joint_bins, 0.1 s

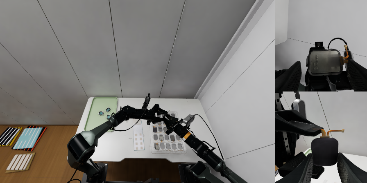R joints 31 48 -25 -29 -16 45, 244 -124 366, 76 65 -3, 60 -73 -32, 33. L joints -40 93 -73 -86 44 -2, 249 -107 377, 7 -97 -25, 21 -23 95, 59. Camera -78 52 977, 65 0 -76, 1 -100 1

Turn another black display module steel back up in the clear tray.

128 128 128 128 128 128 67 128 128 128 128 128 128 153
